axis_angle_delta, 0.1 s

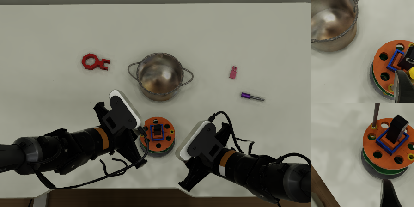R 195 -69 140, 41 58 -71, 81 -58 -1, 42. L 236 43 147, 44 -56 -71, -79 -61 -1, 11. Camera 6 -3 885, 37 1 -93, 3 -100 0

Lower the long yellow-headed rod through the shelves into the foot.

right position: 0.0 0.0 0.0; gripper: 4.1
left position: 0.1 0.1 -0.3; rotation: -0.09 -0.52 0.85 0.1; gripper: 0.5
